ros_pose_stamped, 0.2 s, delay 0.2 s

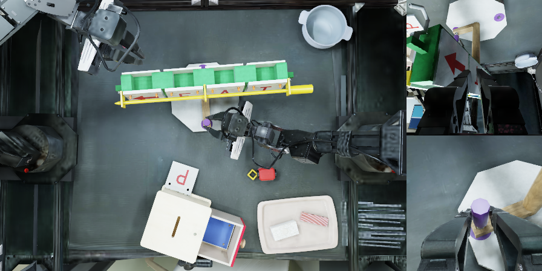R 69 -12 66, 25 87 -44, 96 -28 -1, 18. L 196 139 245, -25 -67 -70, 94 -33 -2, 6. Camera 4 -9 862, 4 1 -100, 0 -100 -1
right_pose: {position: {x: 0.0691, y: -0.0115, z: 0.0658}, orientation: {x: -0.679, y: -0.507, z: -0.423, w: 0.321}}
right_gripper: {position: 0.0184}
left_pose: {position: {x: 0.1959, y: 0.1386, z: 0.2450}, orientation: {x: 0.750, y: 0.538, z: -0.318, w: 0.216}}
left_gripper: {position: 0.0055}

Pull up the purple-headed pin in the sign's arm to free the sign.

right_pose: {position: {x: 0.0733, y: -0.0282, z: 0.0653}, orientation: {x: -0.675, y: -0.510, z: -0.424, w: 0.323}}
right_gripper: {position: 0.0000}
left_pose: {position: {x: 0.1959, y: 0.1386, z: 0.2450}, orientation: {x: 0.750, y: 0.538, z: -0.319, w: 0.217}}
left_gripper: {position: 0.0045}
